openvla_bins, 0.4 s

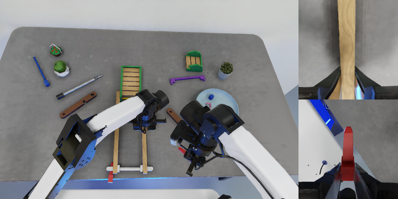R 141 185 659, -8 60 80, 52 -66 55, 16. L -23 120 875, -7 48 88, 100 0 8, 16. Camera 842, 8 -48 -88

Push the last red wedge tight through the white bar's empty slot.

102 152 128 109 161 170 0 128 128 128 128 128 128 0
